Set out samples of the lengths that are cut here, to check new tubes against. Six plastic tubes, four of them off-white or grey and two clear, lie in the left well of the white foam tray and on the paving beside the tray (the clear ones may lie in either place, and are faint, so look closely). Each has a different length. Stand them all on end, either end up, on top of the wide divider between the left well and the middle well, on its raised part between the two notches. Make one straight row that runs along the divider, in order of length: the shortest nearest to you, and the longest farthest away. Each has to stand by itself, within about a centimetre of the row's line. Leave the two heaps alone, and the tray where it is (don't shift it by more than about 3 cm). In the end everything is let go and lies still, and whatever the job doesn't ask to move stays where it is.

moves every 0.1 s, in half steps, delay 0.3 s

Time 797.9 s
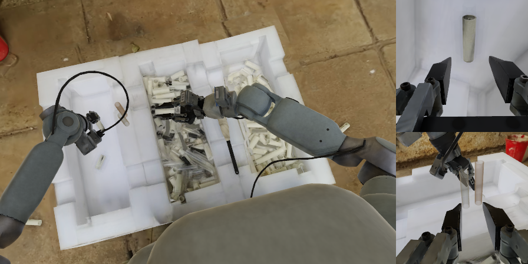C574 R462724333406534502503501600025e606681279 L401762338491593536418514445042e386664227

hold
L500518502504500499494
L497532503509500498494
L493556503514496495495
L494566507520496492500
L493564504514496495500
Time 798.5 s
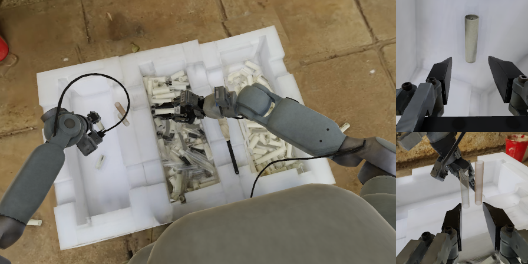C574 R462724333406534502503501600025e606681279 L401764339492592539418516445039e387664226

L493556504505498497500
L496536516
L491526512
L493512511
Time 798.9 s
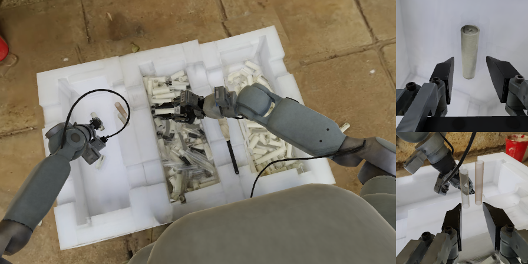C574 R462724333406534502503501600025e606681279 L400776341495587548420525446036e389668224

L496506507
L500506502
L500506498
L501506496
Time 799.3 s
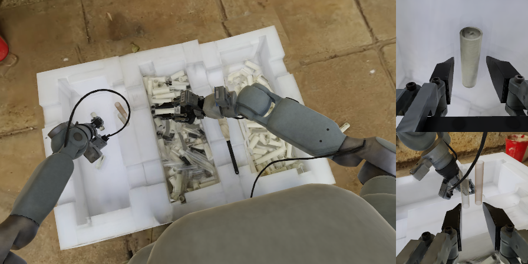C574 R462724333406534502503501600025e606681279 L399780343495587549420526446036e391670227

L503506497
L503506497
L501506496
L501506496
L503506497
R518502500500498498518 L503506497500500500465
R535504500501498496518 L501506496500500500465
R577508506500496490513 L503504497500500500476
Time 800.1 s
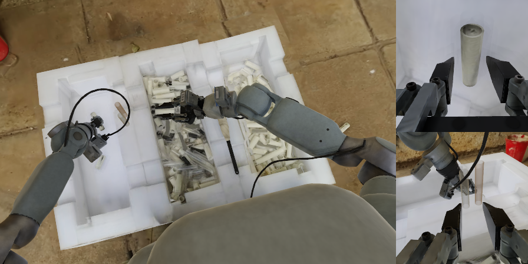C574 R462724333406534502503501600025e606681279 L399780344495587549420526446036e391670227

R604508502499494485500 L500502498500500500482
R630512508501492478500 L501498494500500500482
R637510503502488476500 L502492492500500500482
R638508506502488472500e559442485 L501476486
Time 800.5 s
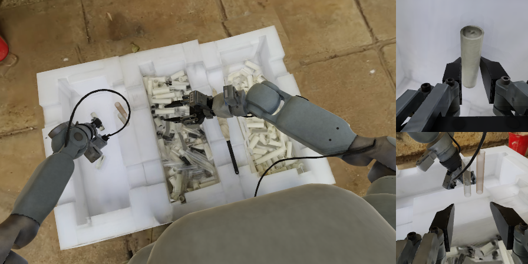C574 R473725333408538499500501600042e612676279 L399780344495587549420526446019e391670227

R638510507503488470500e549446485 L500460484
R634508505505486470500 L502430482
R638512506506484466500 L505408479
R636510507506484464500 L507392489495490497490
